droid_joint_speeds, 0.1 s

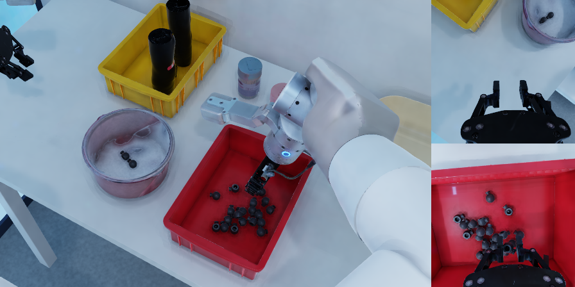R joints 103 22 -126 -73 58 28 48, 484 -80 65, 0 26 -97, 100 -1 -1, 18. L joints -45 76 34 -99 -24 52 -70, 424 356 183, 30 -36 -88, -77 -64 0, 27. Camera 33 -265 853, 50 30 -81, 51 -86 0

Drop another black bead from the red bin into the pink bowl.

[0.02, 0.15, 0.24, -0.07, -0.27, 0.17, 0.25, 1.00, 0.00, 0.00, 0.00, 0.00, 0.00, 0.00, 0.00, 0.61]
